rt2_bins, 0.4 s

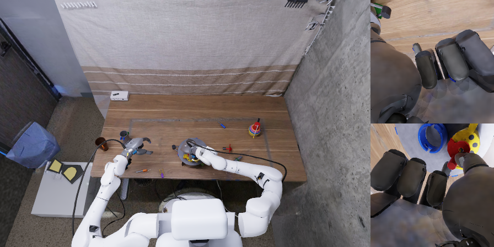R 456 34 141, 8 -16 -98, -88 -48 0, 10, tips -44 -156 227, -44 -171 228, -22 -142 136, 2 -144 130, 17 -149 127. L 478 274 208, 7 -46 -89, 96 26 -5, 58, tips -79 136 216, -78 204 217, -40 150 120, -16 154 117, 1 158 112. Camera -108 40 1402, 54 1 -84, -1 -100 -2

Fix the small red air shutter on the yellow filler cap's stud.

0 126 128 124 140 100 128 255 128 128 128 128 128 128 128 128 128 128 128 128 128 128 128 128 128 128 128 128 128 93 128 128 128 128 128 128 128 128 128 128 128 128 128 128 128
